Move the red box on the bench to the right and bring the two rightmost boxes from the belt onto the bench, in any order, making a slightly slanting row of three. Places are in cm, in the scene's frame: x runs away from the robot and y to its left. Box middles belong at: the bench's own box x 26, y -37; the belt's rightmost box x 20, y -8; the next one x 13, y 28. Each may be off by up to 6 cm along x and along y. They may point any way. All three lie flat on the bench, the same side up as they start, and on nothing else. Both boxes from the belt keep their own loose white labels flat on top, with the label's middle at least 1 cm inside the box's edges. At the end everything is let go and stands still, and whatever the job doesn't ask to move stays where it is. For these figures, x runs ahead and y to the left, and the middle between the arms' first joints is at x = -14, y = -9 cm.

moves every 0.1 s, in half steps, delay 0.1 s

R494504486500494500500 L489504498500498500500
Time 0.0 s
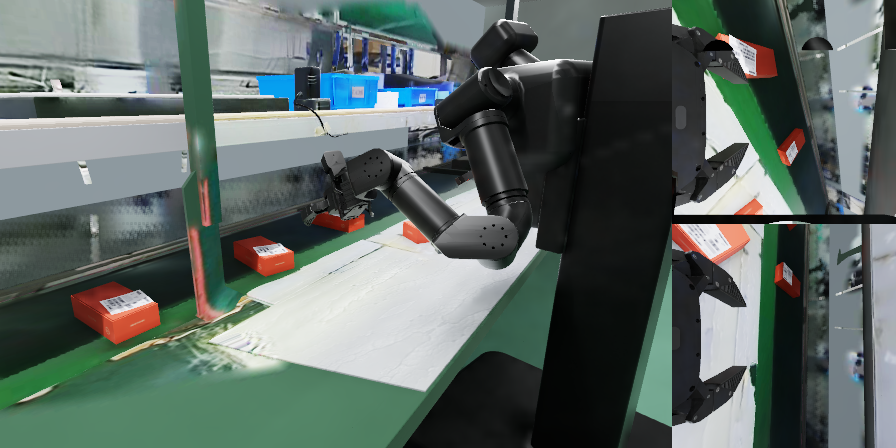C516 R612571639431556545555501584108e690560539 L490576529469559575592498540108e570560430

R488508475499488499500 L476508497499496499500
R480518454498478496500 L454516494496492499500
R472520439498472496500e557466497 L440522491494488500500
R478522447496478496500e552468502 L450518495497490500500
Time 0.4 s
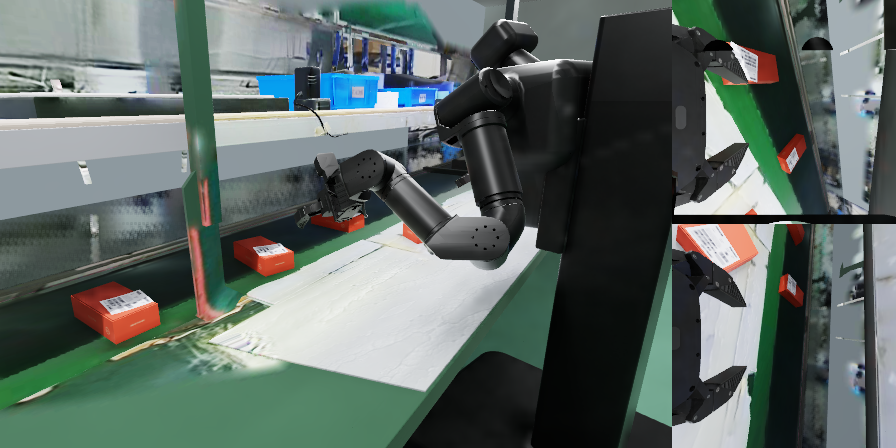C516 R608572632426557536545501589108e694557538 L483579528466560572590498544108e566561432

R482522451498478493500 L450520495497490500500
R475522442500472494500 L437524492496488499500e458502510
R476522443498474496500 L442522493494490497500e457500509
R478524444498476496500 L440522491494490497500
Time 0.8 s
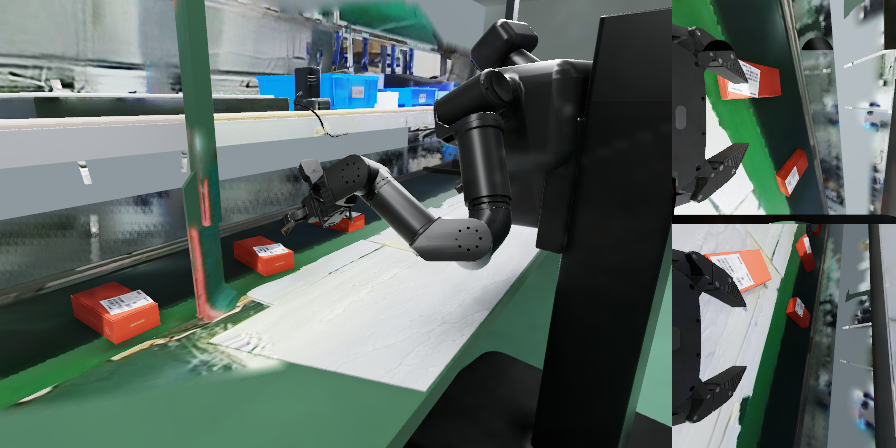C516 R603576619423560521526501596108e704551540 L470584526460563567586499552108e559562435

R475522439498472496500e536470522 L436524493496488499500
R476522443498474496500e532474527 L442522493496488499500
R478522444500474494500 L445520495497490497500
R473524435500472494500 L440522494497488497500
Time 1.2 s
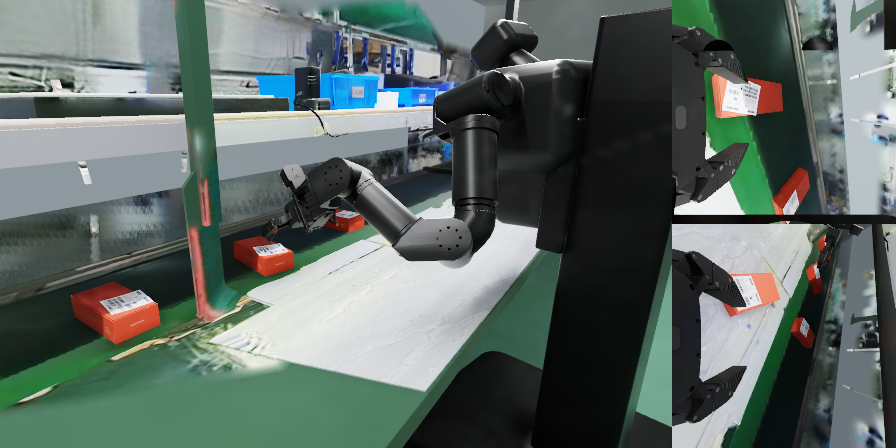C516 R598580609422562508510501599108e709547544 L460588525456565562582500558108e552562439

R476520443498474496500 L447520492496490499500
R476520443498474496500 L466514496497494500500
R473520440501472496500 L476508497499496499500
R475518445501474496500 L483506498
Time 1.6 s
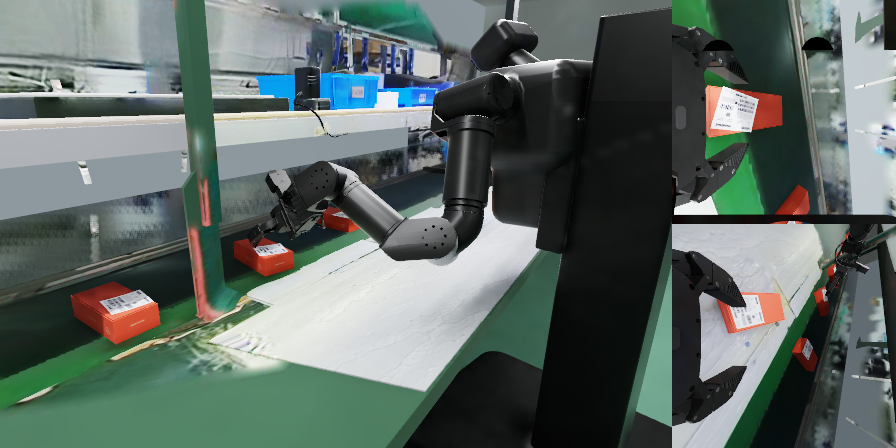C516 R593584597424564493491501600108e711544550 L450591523453567558578500563108e547563442

R478516453500478497500 L490504499
R481512458501480499500
R486512465501484499500
R487510472500488497500
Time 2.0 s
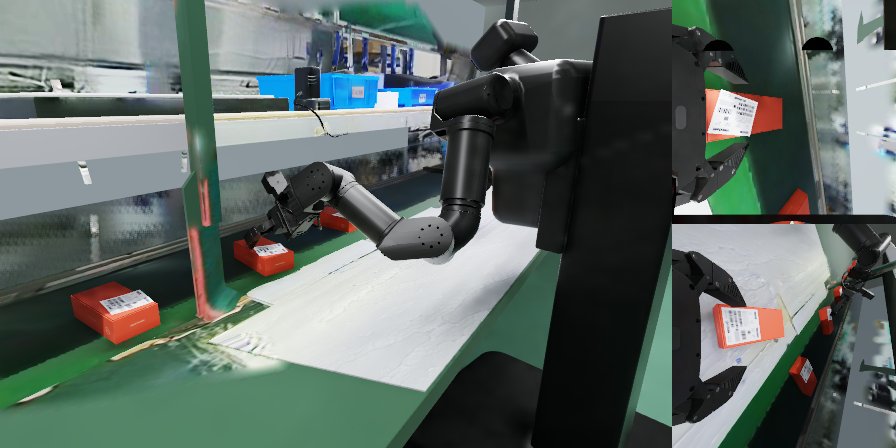C516 R589587588427566482476500597108e712543557 L449592523453567558578500563108e546562443

R489508476500490497500
R491506483501492499500
R494504486500492500500
R497504489500494500500
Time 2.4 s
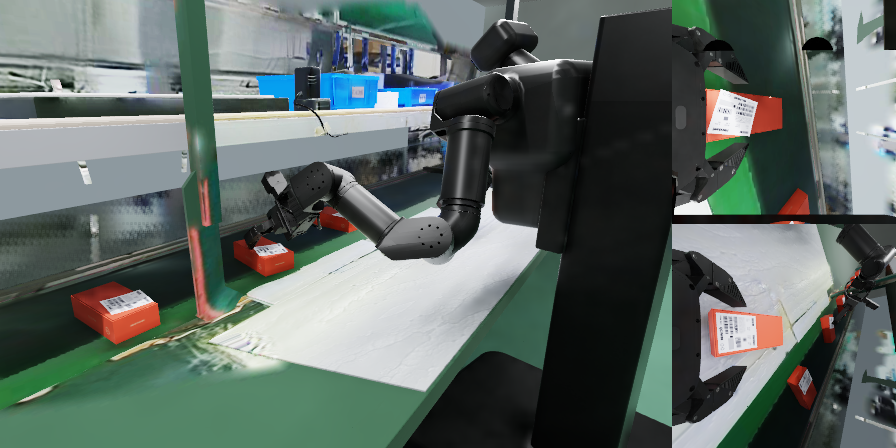C516 R586588583429566477469501595108e711543561 L449592523453567558578500563108e546562443

R495504490501494499500
R494504489
R495504490500494500500
R495504490
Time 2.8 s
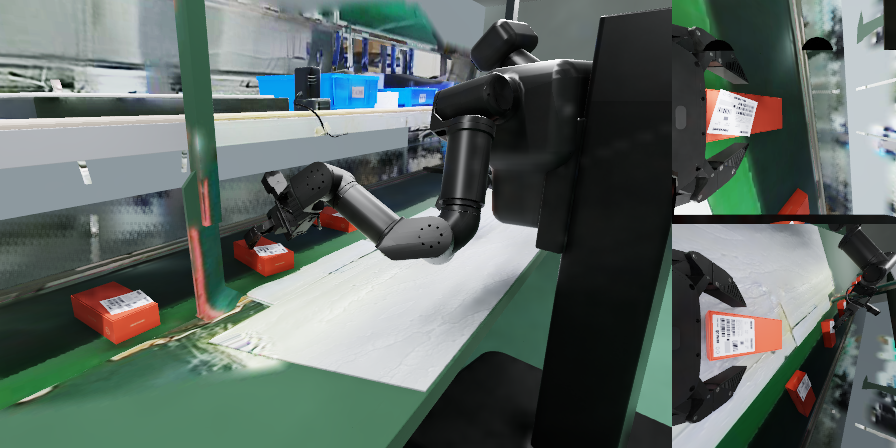C516 R586589582430567475467500594108e710543563 L449592523453567558578500563108e546562443

R498502496
hold
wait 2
R490512496501498499500 L493508510499496501500
R481524494 L487518520
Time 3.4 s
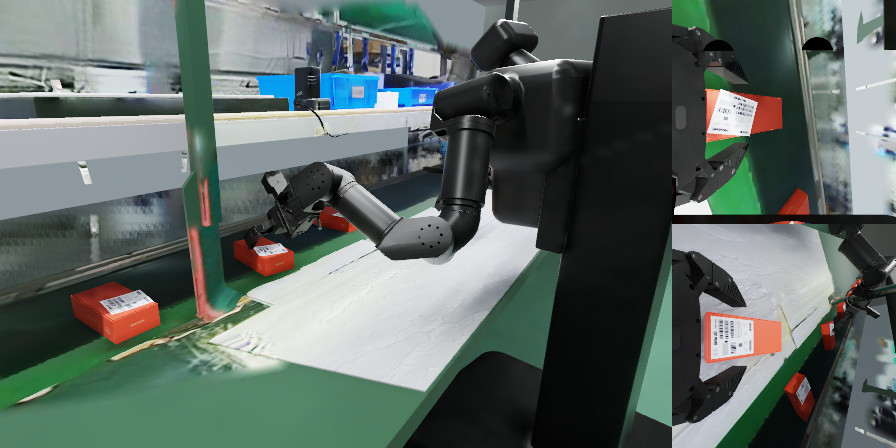C516 R584590580430567474465500594108e709544564 L448592524452567557577501564108e545563444

R467538489 L480534533500496500500
R455546484 L469546537
R455538481 L475544537
R462530482 L479536526
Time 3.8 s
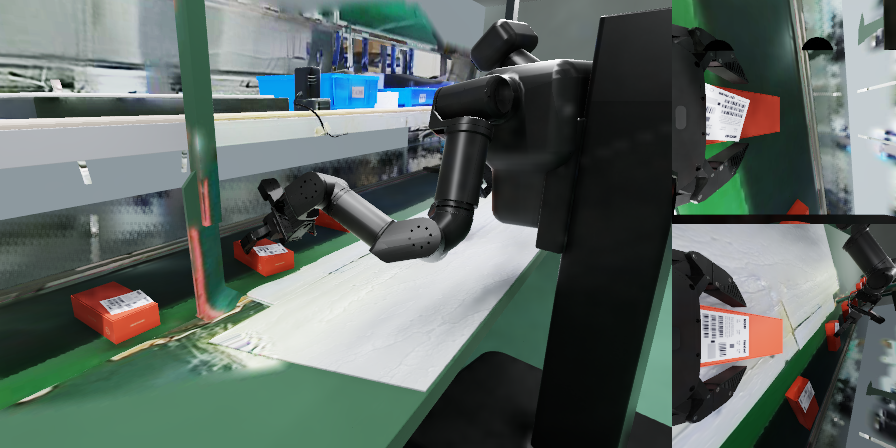C516 R578597578431568474465500594108e705548566 L443598530451567556576501565108e543564449

R475520488 L487524518
R484514494 L491516510
R491506498500500500460 L495506506500500500460
R496500499500500500460 L499502501500500500460
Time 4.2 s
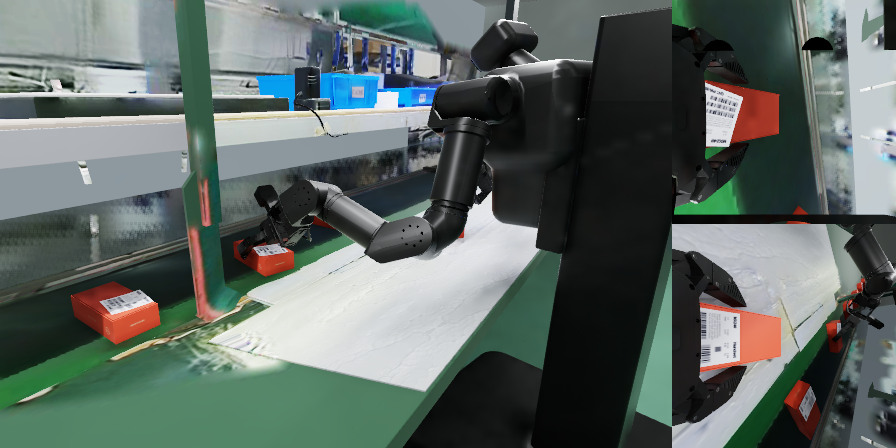C516 R574601576431567473464500593104e701551567 L441603534451567556576501565105e541564452

R497500500500500500460 L499500499500500500460
R499500499500500500460 L500502497500500500460
R499498499500500500460 L500502497500498500460
R499498499500500500460 L500502497499498499460
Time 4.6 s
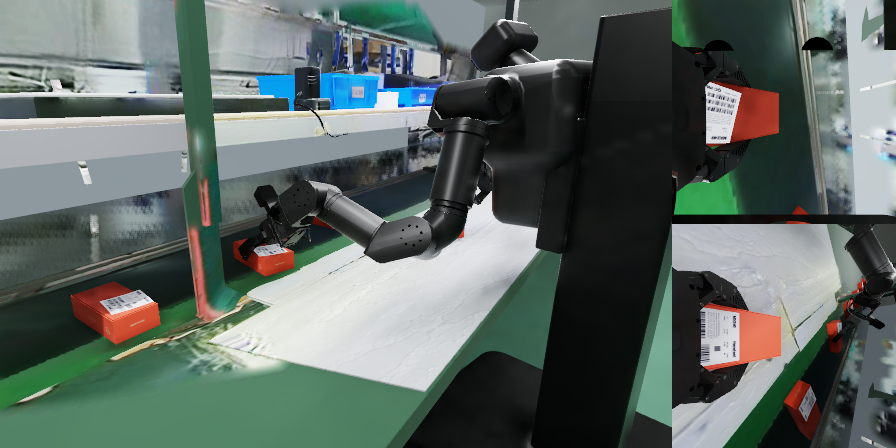C516 R574601577431568474464500593091e701551567 L441603534451567557576501565092e541564452

R499478499 L500480497
R499458499 L499460499
R498426511 L506426497
R501408525 L514402494
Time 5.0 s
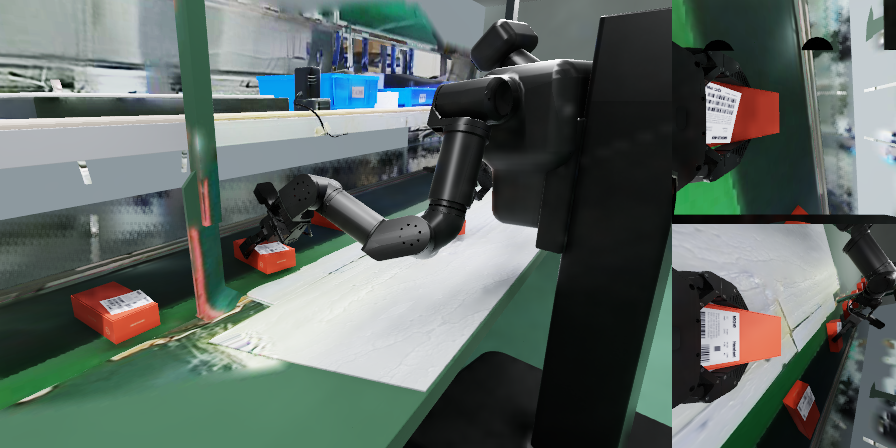C516 R575595576432568472464502593091e700551569 L443598532453569555576500566091e540563452

R500438524 L507430498503502506490
R498474511 L497468503
R500496500 L499490501
R500496500 L499490501
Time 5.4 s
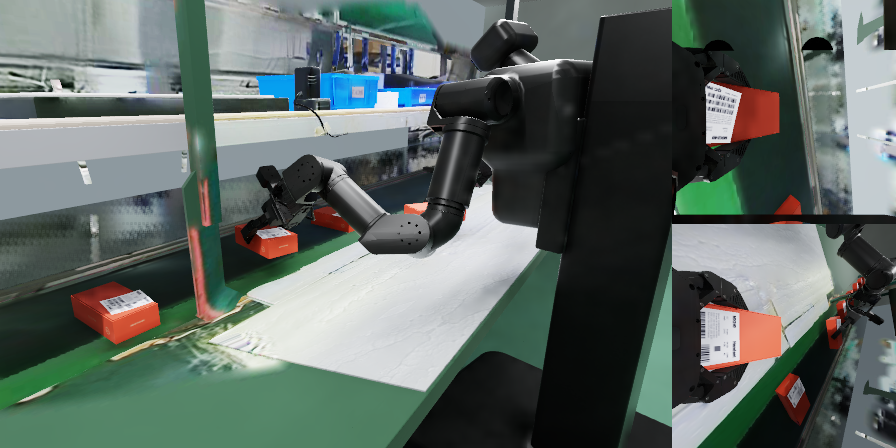C516 R575588579431568474465501594091e700551571 L444590532452568555576500565091e539563451

R500496500 L497490503
R500496500 L497492503
R497496500 L499494501
L499496501
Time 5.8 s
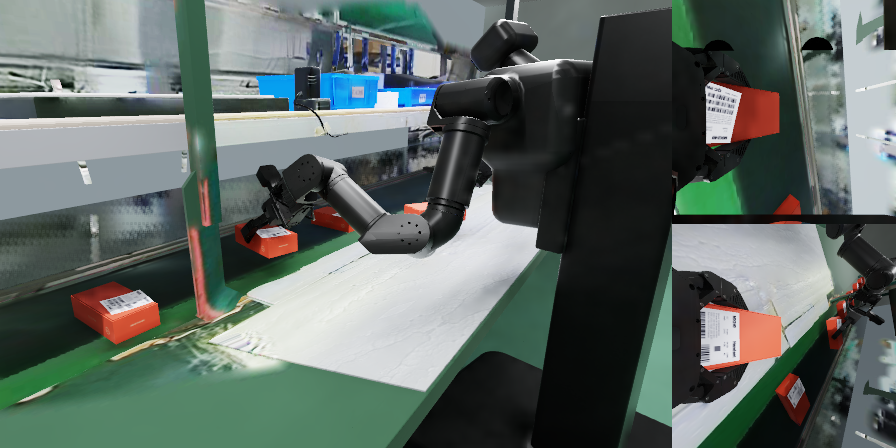C516 R575587579431568474465500593091e700551571 L444589532452567556576501565091e539563451

hold
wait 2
R505500510 L510498495
R508500521 L518498489
R515502549 L543502477
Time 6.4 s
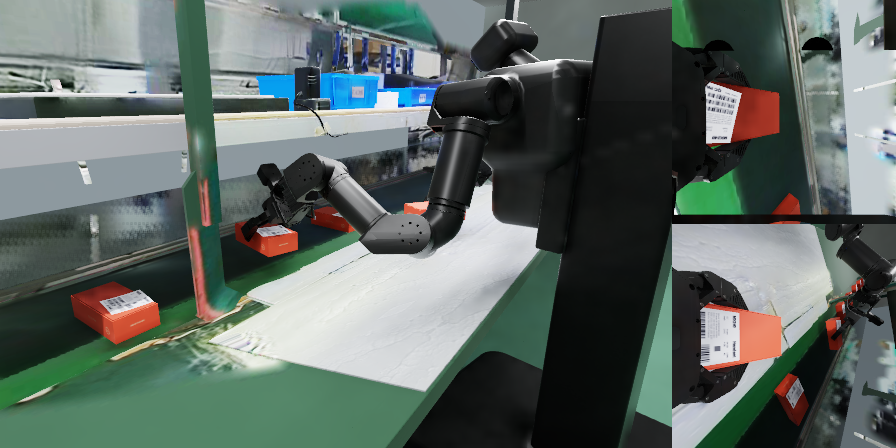C516 R575587581431567473464500593091e700550571 L445588531451567556576501565091e541563449

R521502566 L561504469
R517502556 L547504475
R518502554 L546502474
R521500563 L558500469
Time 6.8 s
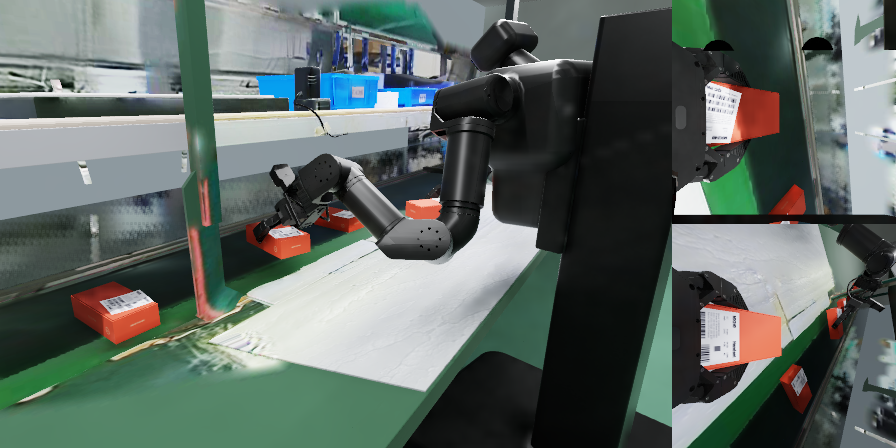C516 R578586590431567472463501593091e701548574 L454587526451567556576501565091e549564445

R525502577 L565504467
R523502575 L564502466
R523500575 L565502465
R522500574 L564500466
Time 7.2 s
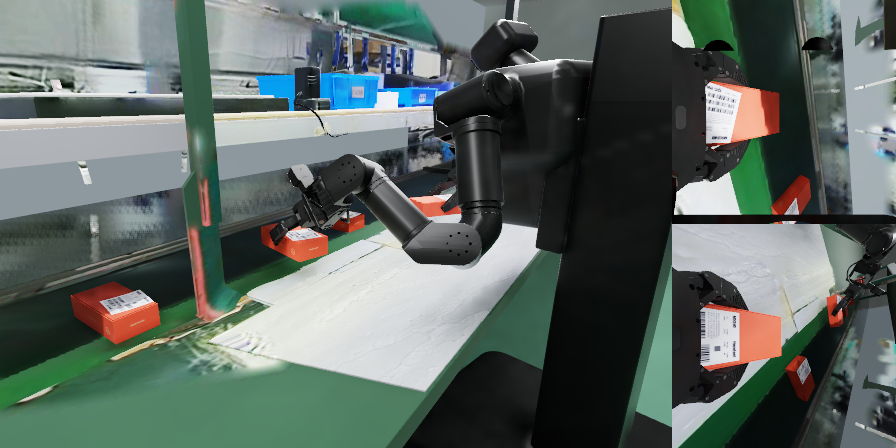C516 R583587604431567472463501593091e702546577 L468587519452567556576501565091e562564439

R522500574 L564500466
R523500575 L566500466e570472453
R522500574 L564502466e570466450
R521514568 L558516461
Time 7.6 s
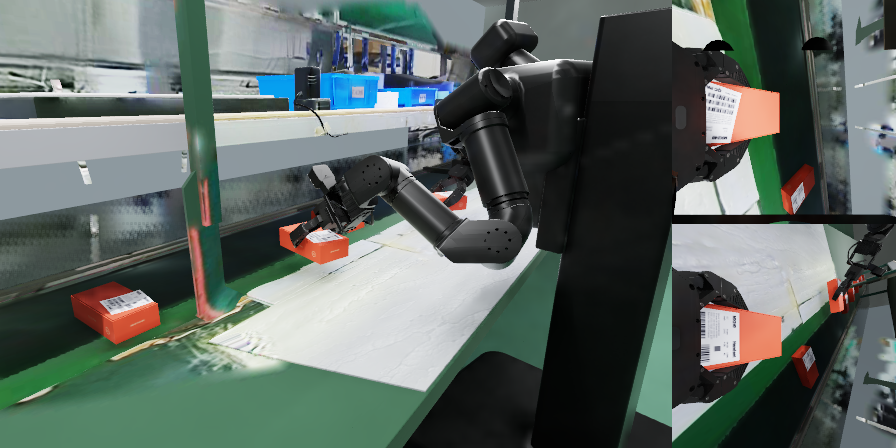C516 R588587618432568473464501593091e701544581 L480587513452567557577500564091e576560432

R520524561 L556526465
R518528552 L551528471
R510530534 L535532483e534456460
R505532518 L519534491e511460458
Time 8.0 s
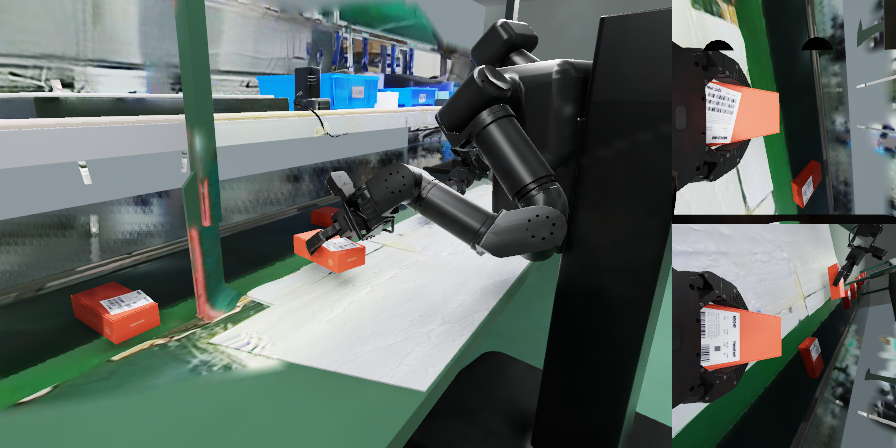C516 R590591627431568473464500593091e700544583 L488590509451566557576501565091e587553426

R505530510 L515538487
R503524508 L514532491
R500518508 L511526494
R500514506 L505522494e489474471
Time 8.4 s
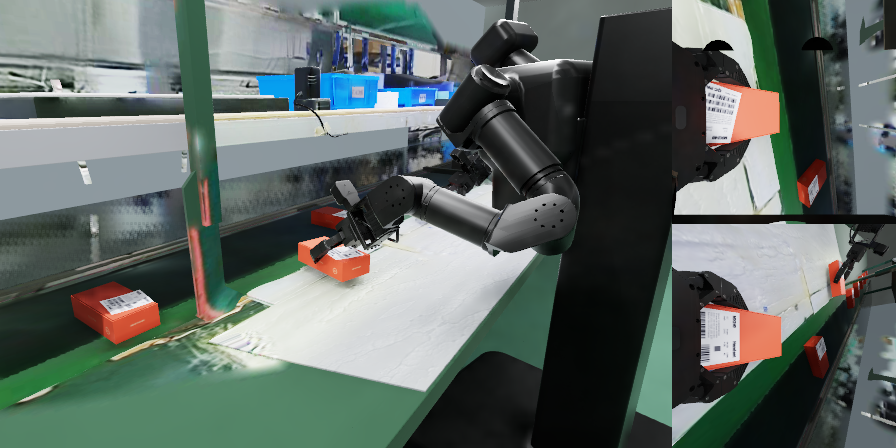C516 R591597629432568473464500593091e699545584 L491595508451567557576501564091e589548421

R499514504 L504520496e480472466
R500514503 L504520493
R500512503 L506520497
R500512503 L503516497
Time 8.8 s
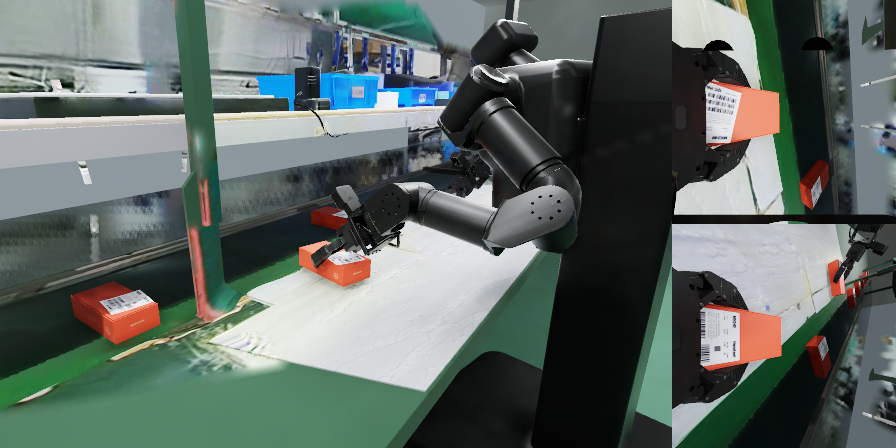C516 R591599629432568473464500593091e698545583 L491598507452567556576501565091e586545416

R500512503 L503514497e484480480
R500506503 L503510497e484480480
R499502504 L504510496
L503506497
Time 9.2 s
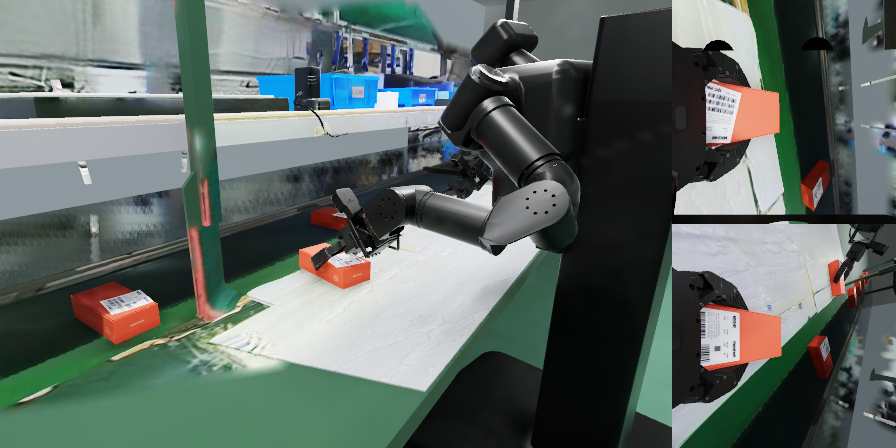C516 R591601629432568473464500593091e698546583 L491600507452567556576501565091e584543414

L501504496
L501504496
L501504496
L500504497
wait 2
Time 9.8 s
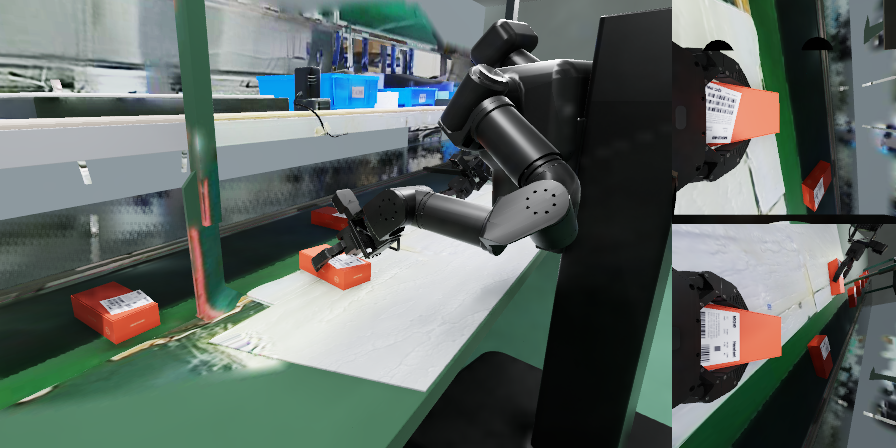C516 R591601629431568473464500593091e698546583 L491600507452567556576501565091e584543414

hold
R500500500500500500518 L500500500500498500517
R500500500500500500518 L500500500500500500517
R500500500500500500516 L501500501500500500515
R501502499499500499509 L501504499500500500509
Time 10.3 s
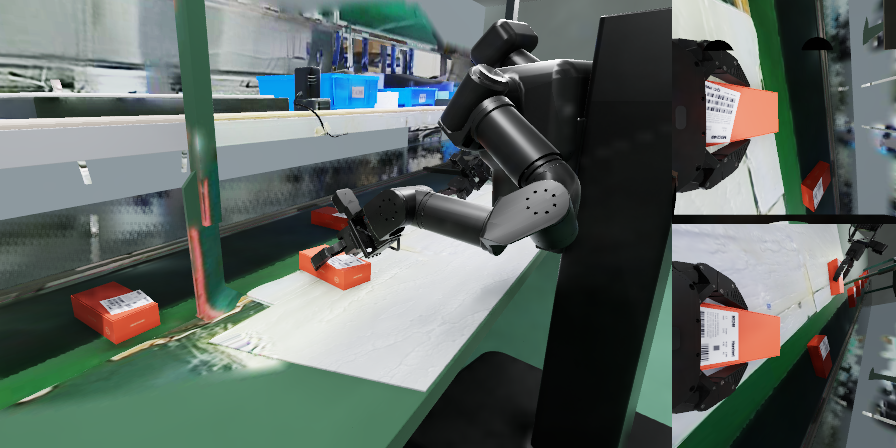C516 R591600630431568474464500593106e697546583 L491600507451567556576501565105e585543414

L501504499
L504504498
R503502497 L504502498
R501502499
